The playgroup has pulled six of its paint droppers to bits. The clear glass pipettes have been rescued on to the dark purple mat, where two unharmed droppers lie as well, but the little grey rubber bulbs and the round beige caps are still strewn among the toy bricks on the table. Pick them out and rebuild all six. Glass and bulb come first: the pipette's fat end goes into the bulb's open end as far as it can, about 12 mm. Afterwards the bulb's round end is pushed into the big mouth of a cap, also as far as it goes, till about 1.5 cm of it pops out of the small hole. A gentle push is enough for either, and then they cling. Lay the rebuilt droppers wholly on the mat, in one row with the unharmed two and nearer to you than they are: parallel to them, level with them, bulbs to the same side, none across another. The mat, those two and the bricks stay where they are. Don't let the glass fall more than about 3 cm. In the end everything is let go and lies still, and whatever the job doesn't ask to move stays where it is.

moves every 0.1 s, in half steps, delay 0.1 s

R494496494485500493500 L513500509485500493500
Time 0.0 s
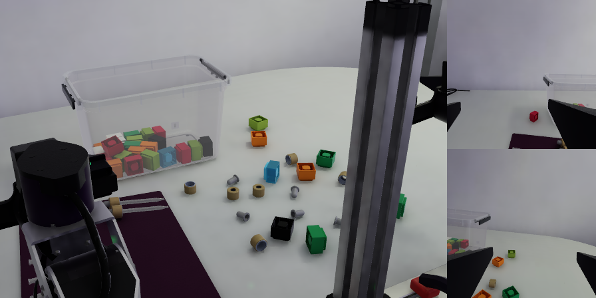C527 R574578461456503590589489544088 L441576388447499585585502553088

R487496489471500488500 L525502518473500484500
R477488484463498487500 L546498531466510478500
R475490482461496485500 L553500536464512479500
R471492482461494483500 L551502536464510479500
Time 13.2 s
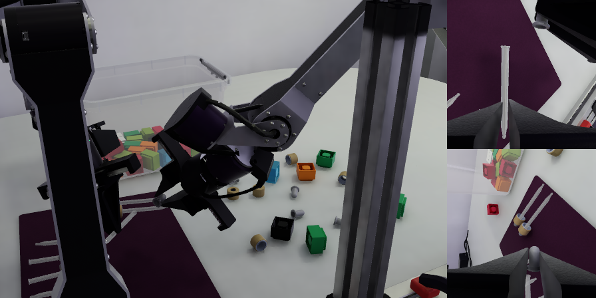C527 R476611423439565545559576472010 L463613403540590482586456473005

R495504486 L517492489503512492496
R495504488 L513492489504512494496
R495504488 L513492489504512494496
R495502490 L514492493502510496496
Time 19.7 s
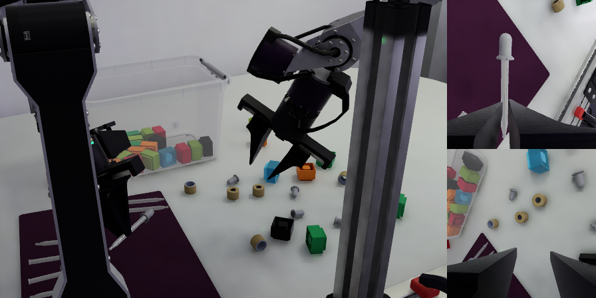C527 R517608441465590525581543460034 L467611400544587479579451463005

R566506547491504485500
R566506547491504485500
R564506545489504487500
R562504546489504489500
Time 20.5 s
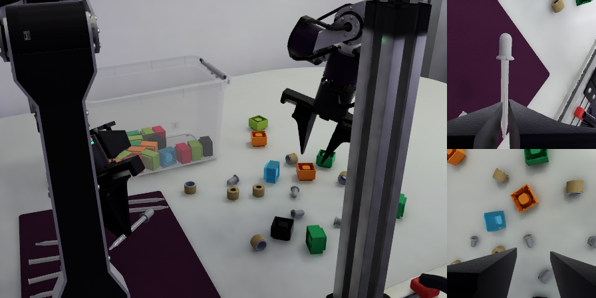C527 R541610457483598513587521456034 L467611400544587479579451463005

R563512543489504485500
R540510529493504490500
R534514524493504492500
R534516522493502490500
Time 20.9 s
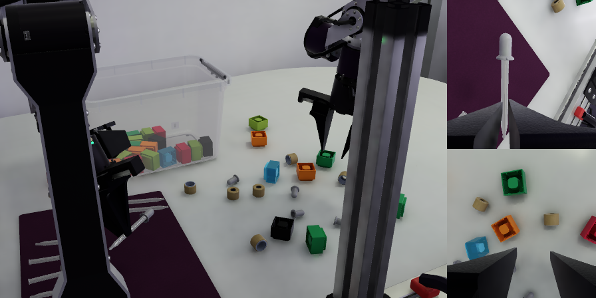C527 R550612464490599508588512454034 L467611400544587479579451463005

R536516523491502491500
R523512516494502494500
R515516509496502494500
R510520503496500494500
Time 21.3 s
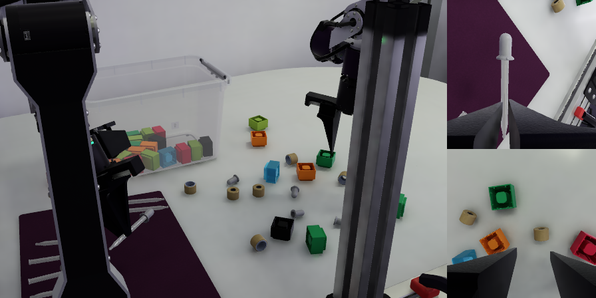C527 R555614467495600504588507453034 L467611400544587479579451463005

R508522503496500494500
R506520504
R504518506498500496500
R506516504
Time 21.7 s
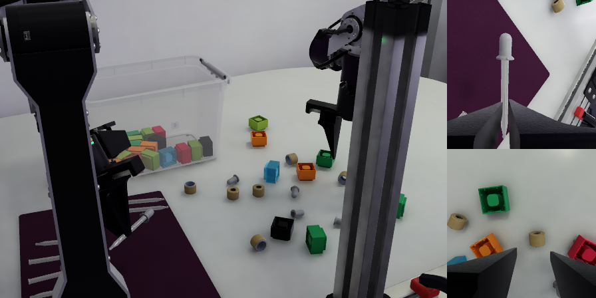C527 R556618467497600501588503453034 L467611400544587479579451463005

R506518504498500496500
R504514504
R502510502
R502504500
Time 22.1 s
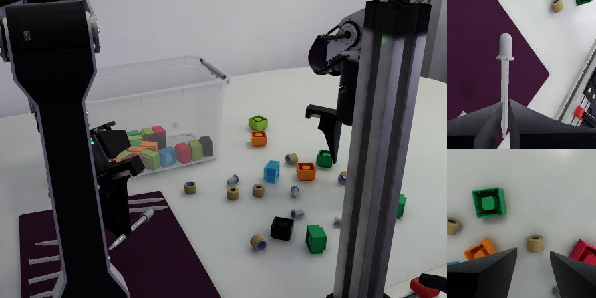C527 R557620468499600500588501453034 L467611400544587479579451463005

hold
hold
R502518500500494498500
R504534500500490498500
R506544496498490498500
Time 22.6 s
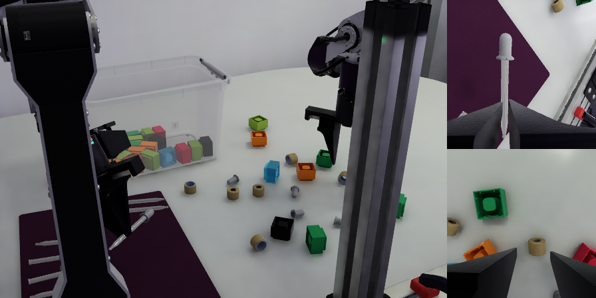C527 R557622468499600501589502455034 L467611400544587479579451463005

R506542494498492498500
R504528494
R504516494
R502510496
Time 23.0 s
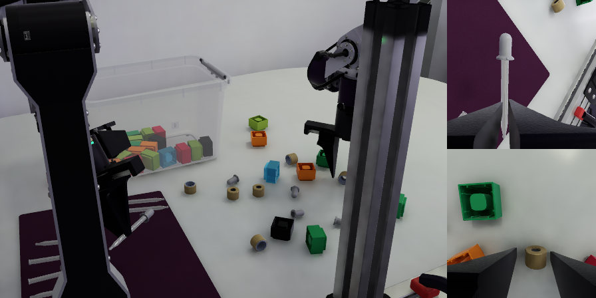C527 R557628468499600501591501459034 L467611400544587479579451463005

R502506498498498500466
R502504498498498498466
R502502498498500498480
R500502498498500500480
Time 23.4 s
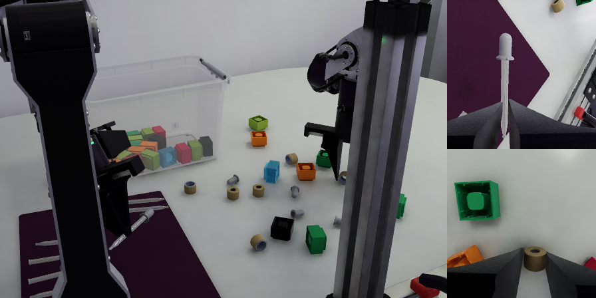C527 R557629468499600501591501460020 L467611400544587479579451463005

R500502498500500500480
R502482498
R500462498
R498466500
R495478508
R498490504
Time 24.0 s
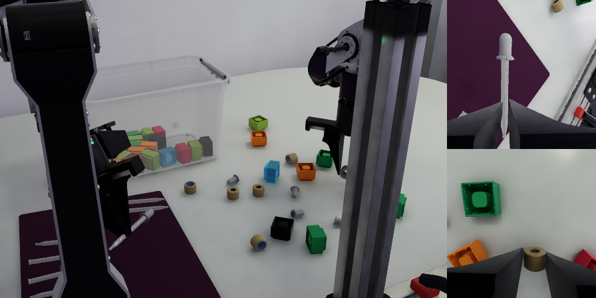C527 R558625468500600500591500460020 L467611400544587479579451463005

R498494500
R498496500
R498494500
R498496502
hold
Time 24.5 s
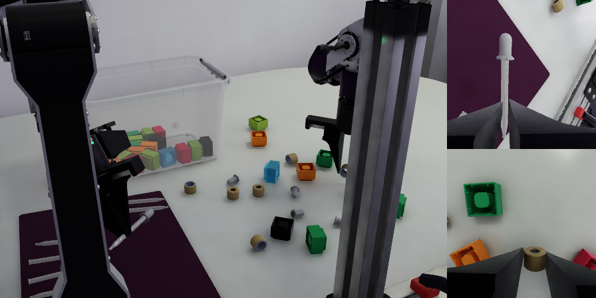C527 R558624468500600500591500460020 L467611400544587479579451463005

hold
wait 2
R498480498500500504490
R498458498503500508490
R477450492507500514490
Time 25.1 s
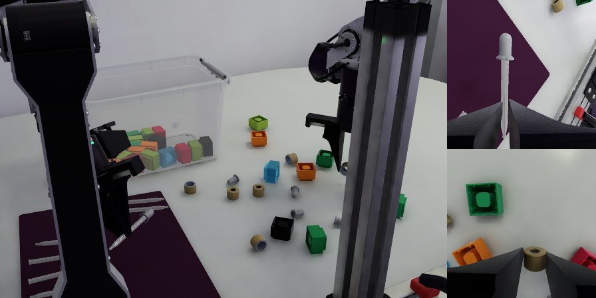C527 R558622467499600500591501460020 L467611400544587479579451463005

R461454485509500515490
R446468474509500517490
R437478467509498517490
R435486461507498518490
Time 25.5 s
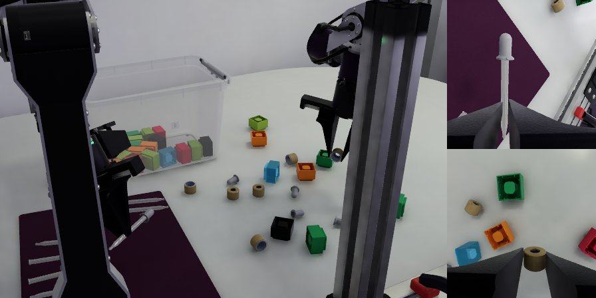C527 R551615465489599506590512458020 L467611400544587479579451463005

R433490459507496516490
R433494459507496516490
R433498459507496518490
R435500459507496518490
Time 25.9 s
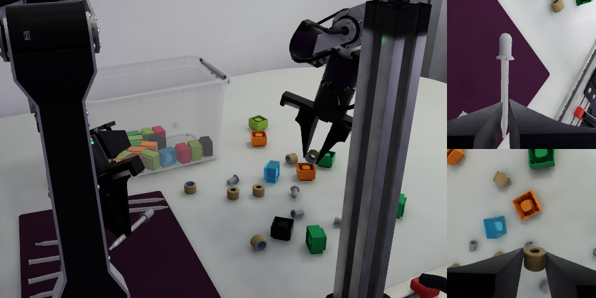C527 R538613459479597511588524458020 L467611400544587479579451463005

R437500457507496516490
R435498457507496516490
R435498457507496516490
R435500459509496515490
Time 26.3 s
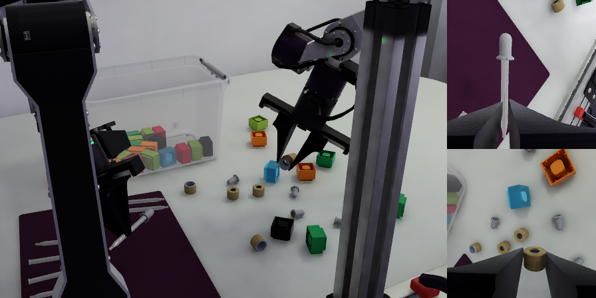C527 R525612452467593516584536460020 L467611400544587479579451463005

R437502459507496516490
R437504457507496516490
R439504456507498514490
R436506455507498514490
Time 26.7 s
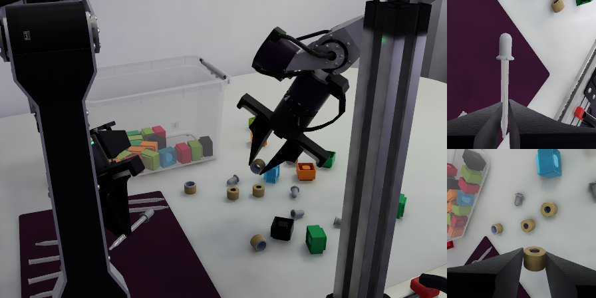C527 R513610445457588521579548462020 L467611400544587479579451463005

R437506457507496514490
R435504457507496514490
R435502457505496516490
R433502457505496516490
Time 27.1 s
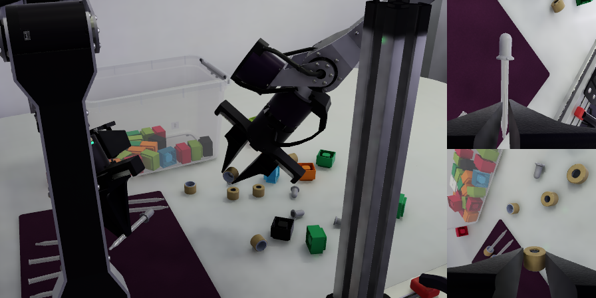C527 R501610438448582525574558465020 L467611400544587479579451463005

R435504457507498516490
R435506457507498516490
R434508453507496516490
R441510456507498514490
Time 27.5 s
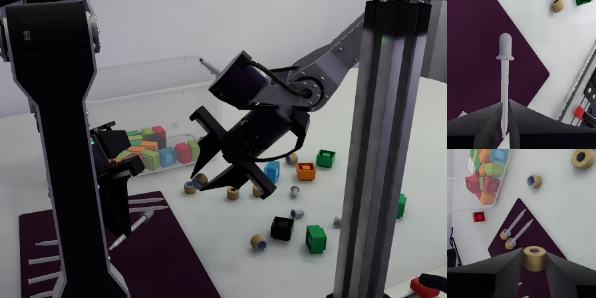C527 R489609432439574529566568468020 L467611400544587479579451463005

R451512460505498510490
R461514467503498508490
R476510478
R483510481500498504490
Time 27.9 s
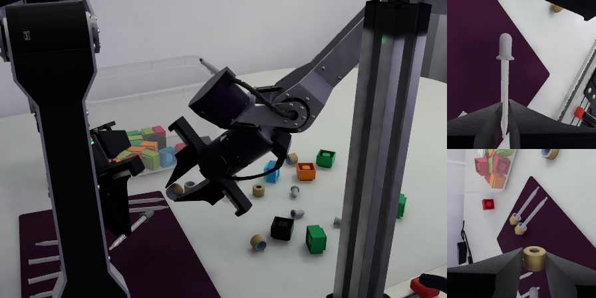C527 R480610426434568531562573471020 L467611400544587479579451463005

R483510483
R481510483
R483508485502500502490
R485506487
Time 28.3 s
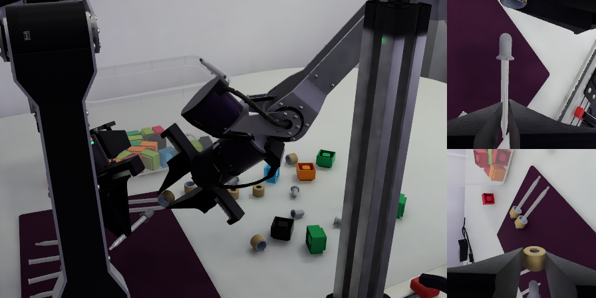C527 R477611423433567532561574471020 L467611400544587479579451463005

R487508485
R487508485
R487506487500500502490
R491504493
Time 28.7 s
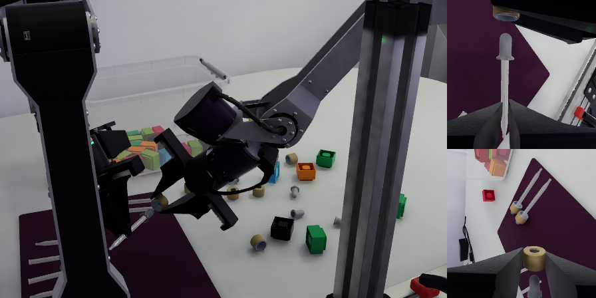C527 R475612421433566532560575472020 L467611400544587479579451463005

R496504496
hold
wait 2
R497500492
R497500486
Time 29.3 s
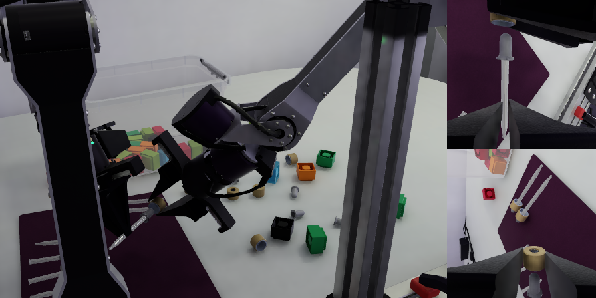C527 R475612420432566532560575472020 L467611400544587479579451463005

R495498482
R495498486
R497500488
R497502486
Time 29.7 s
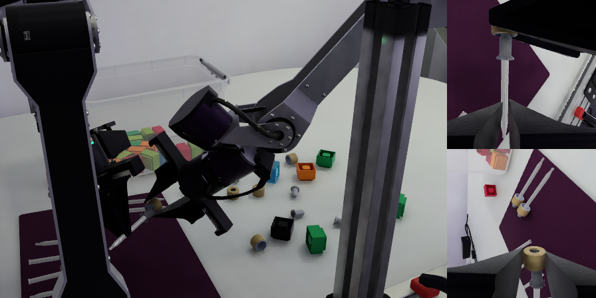C527 R473612418431565532559576472021 L467611400544587479579451463005

R495504486
R495504484
R495504486
R495504486
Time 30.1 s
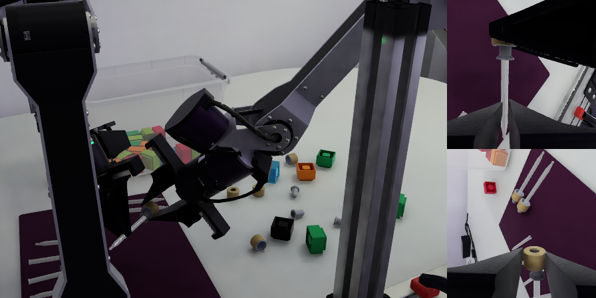C527 R472612416432565532559576472021 L467611400544587479579451463005

R495502484
R495502484
R495502484
R493500484
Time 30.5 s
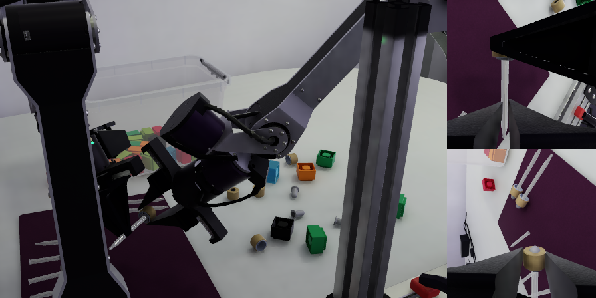C527 R472612414432566533559575472021 L467611400544587479579451463005

R491500483
R493500482
R492500479
R490498477
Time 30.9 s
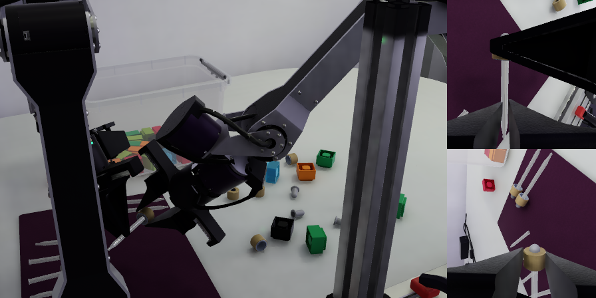C527 R471612413433566535559575471021 L467611400544587478579451464005

R492498477
R495500480
R497500492
R497500492
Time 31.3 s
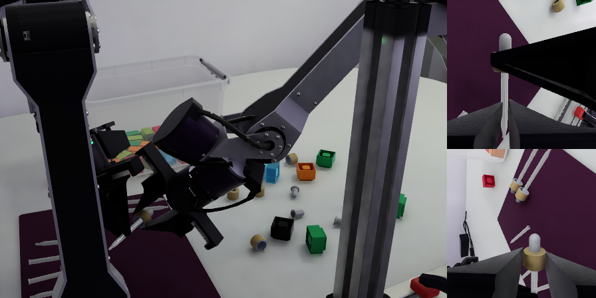C527 R470612411433566534559575472021 L467611400544587479579451464005

R497500492
R497500492
R497500492
R498500494
R498500494
R498500494
R498500494498498502514
R500500494500498502514
R500498496500498502512
R505502514 L498500496
R505502516 L496500496
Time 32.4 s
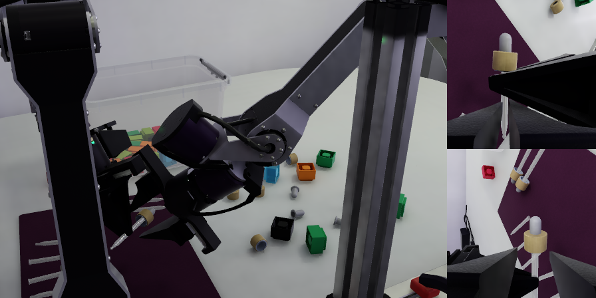C527 R469612408430565530559576472033 L468611400545587479579451463005

R505504514 L496500496
R505502508 L498500498
R519488511
R533474516
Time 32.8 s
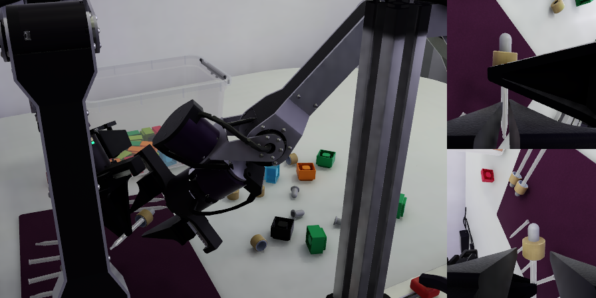C527 R470612409431566531559575472034 L467611400544587479579451463005

R548464523502498494500
R556462524503494488500
R562468527503490484493 L501502508494486506496
R566474531503488480493 L501504516489472513496
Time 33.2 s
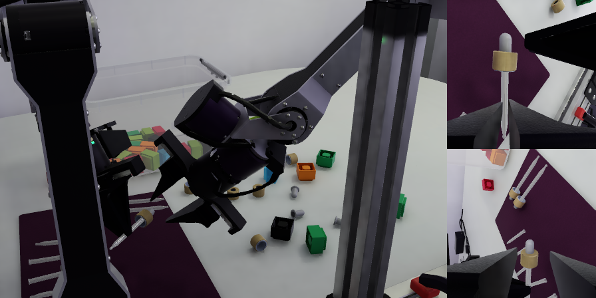C527 R479608413435569531565572476033 L467611400544587479580451465005

R571482535504486478500 L502506522487468517497
R571486535505486480500 L504506524489470517496
R571492535503486480500 L506506526489470517496
R573496535503486480500 L506506524489470515496
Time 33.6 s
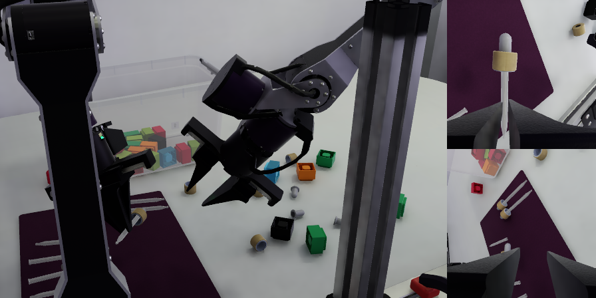C527 R492606418443578526578561486028 L467612404538590481591460490005

R571498535503488480500 L504508524491470515496
R571500535501486480500 L504508524491468515496
R571502535500486478500 L506506524491468515496
R573502537500486478500 L506506526493468517496
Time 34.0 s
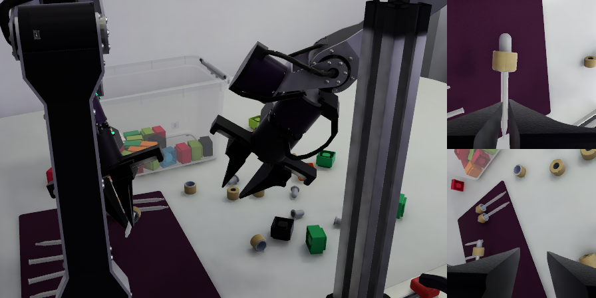C527 R506607424453586522587548497028 L467613408532593483594470516005

R571502535499486480500 L506508526493468517496
R571502535499486480500 L506508524493468515496
R573502535499486480500 L506508524493468515496
R573504535499486480500 L504508524495466514496
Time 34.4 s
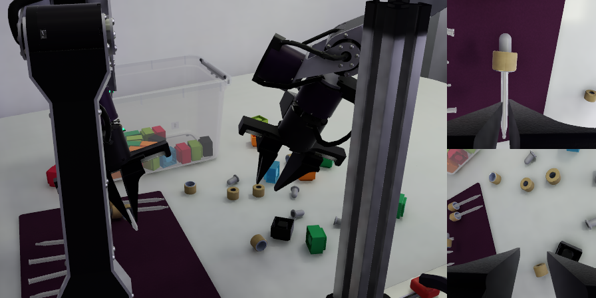C527 R519608430464592517593534509028 L468614412525595485590483541005

R571504535497486482500 L506508524495466514496
R571506535497484480500 L506506524495468514496
R573506535497484480500 L506508524497468512496
R573506535495486480500 L506508526497466512496
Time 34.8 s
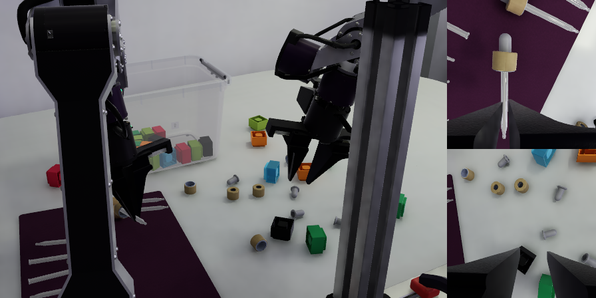C527 R533610436476596512595521523028 L468615417519597487577494563005

R573508535495486480500 L504508524497466514496
R571510533495486482500 L506508524497466514496
R570518531493486482500 L506510524499466512496
R570524531491486481500 L506510524499466512496
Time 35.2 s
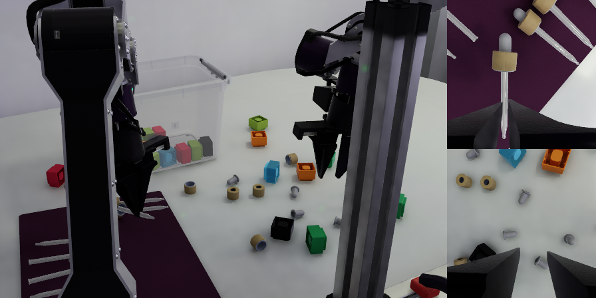C527 R546612443487599507593510536028 L468616421512599489558502582005

R554542522491486481500 L506510522499466512496
R539560513491486481500 L508510523501466512496
R520546505493492486500 L506510524501466512496
R510522499495498492500 L506510524501466512496
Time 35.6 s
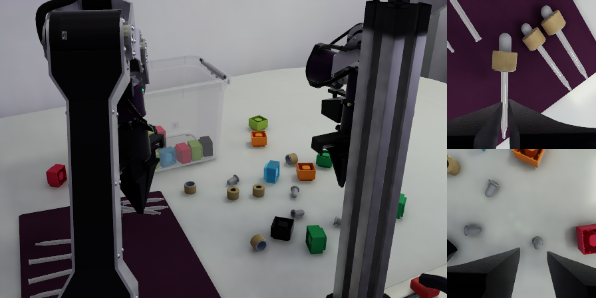C527 R555619446498600501589501546028 L468617425506599491534506594005

R502506500 L506512522501466512496
L508514521501466512496
L508514521503466512496
L506514522505466512496
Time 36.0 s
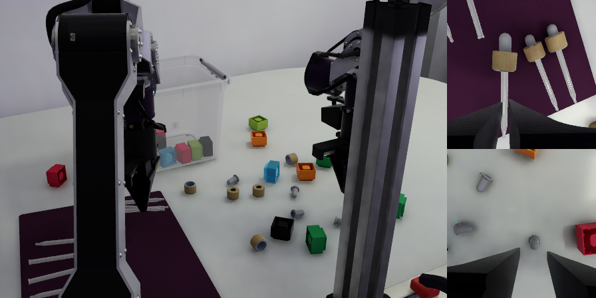C527 R556621446500600500589500546028 L469619429499600493507507600005

L505514520505466512496
L505516520505466510496
L507520518505466510496
L505522516505464512496
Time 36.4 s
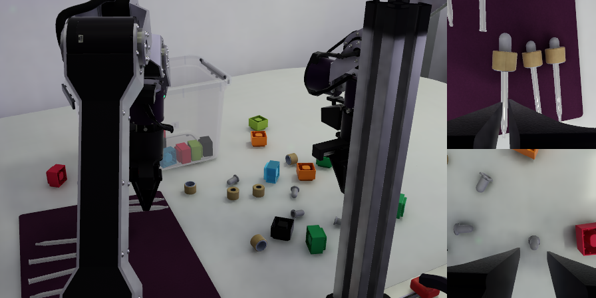C527 R555621446500600500589500546028 L469621432493600496480503598005

L505516508502480506496
L506514504
L504516502500498500496
L502518502
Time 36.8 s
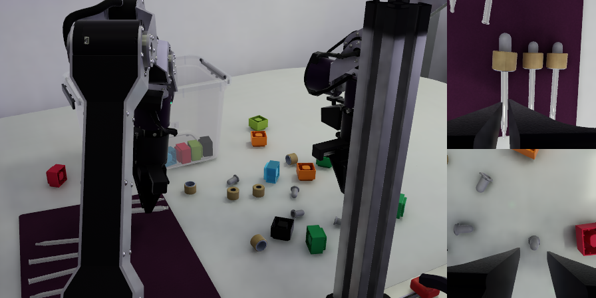C527 R555621446500600500589500546028 L469623434489599497467499595005

L504520500498496502496
L504522498
L504520498
L502514496
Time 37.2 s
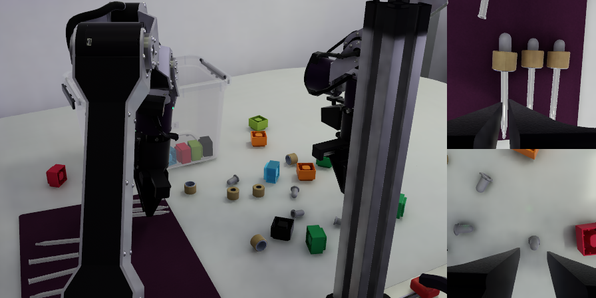C527 R555621446500600500589500546028 L469626435488599497466499594005

L502508496
L502504498
L502504500
L502504500
hold
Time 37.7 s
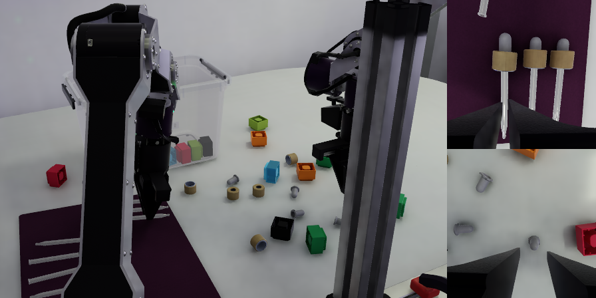C527 R555621446500600500589500546028 L469627435488599496466499594005

hold
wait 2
L500500500502498500520
L500500500502498500520
L500500498500500500514
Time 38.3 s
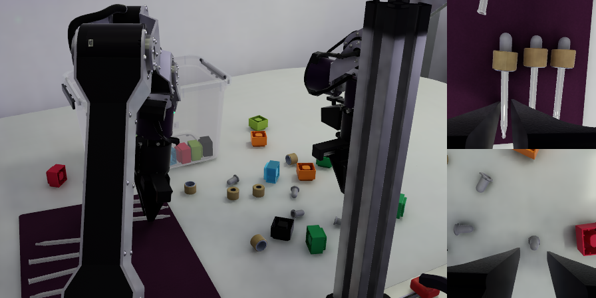C527 R555621446500600500589500546028 L469628435488599497465499594016

hold
hold
hold
hold
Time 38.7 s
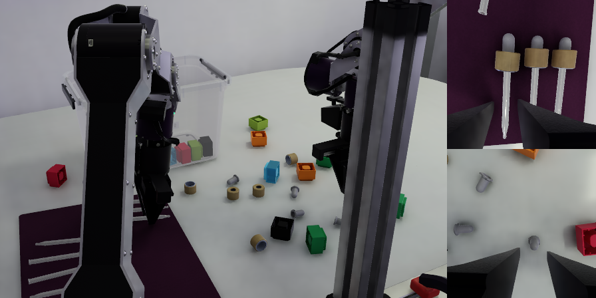C527 R555621446500600500589500546028 L469628435488599497465499594024

L500476498
L498454498
L481446493500516498500
L465446493502530494500
L446464480501534492500
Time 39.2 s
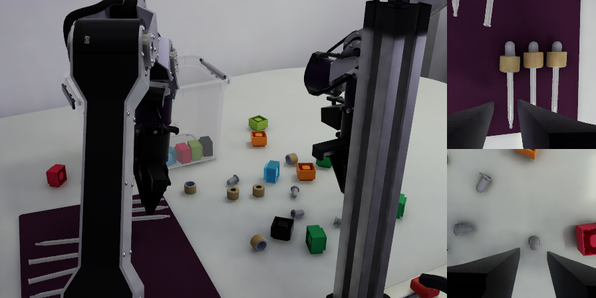C527 R555621446500600500589500546028 L469621433489599496474501597024

L434480475501534492500
L430494469500532494500
L432502469500532494500
L433506467499534492500
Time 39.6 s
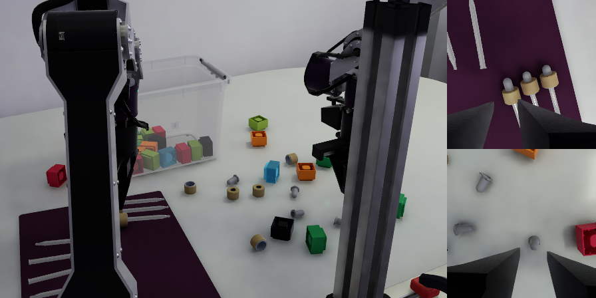C527 R555621446500600500589500546028 L458617429492600498503502600024

L434508469499534492500
L454506479500516496500
L461506483502512496500
L463506483502522496500
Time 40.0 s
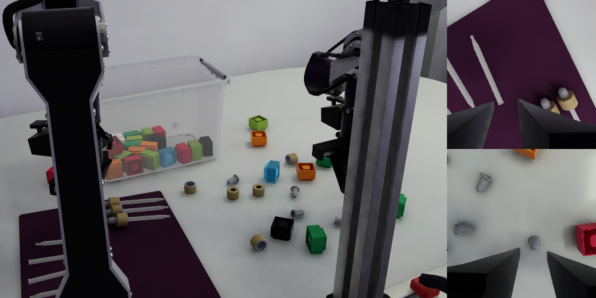C527 R555621446500600500589500546028 L447618424495600499524502597024

L460506481502520496500
L471504486500510498500
L477506490500508498500
L479508492502512498500
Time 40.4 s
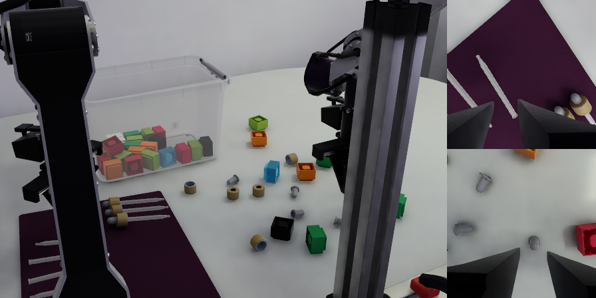C527 R555621446500600500589500546028 L442619421497600500537502593024

L479508492502510496500
L481506489500506496500
L483506491500506498500
L485508493500508498500
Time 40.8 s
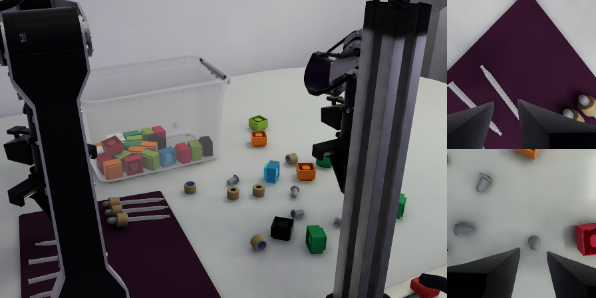C527 R555621446500600500589500546028 L439620420498600500544501590024

L485508493500508498500
L488506495500506496500
L494506496500548498500
L496504498500592498500
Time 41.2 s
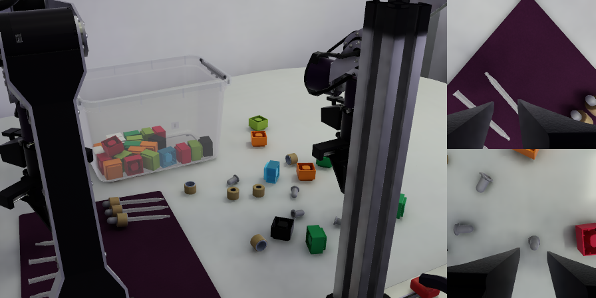C527 R555621446500600500589500546028 L437621419499600500555500584024

L498502500500606498500
L500502500500606498500
L500502500500606498500
L500502500500608498500
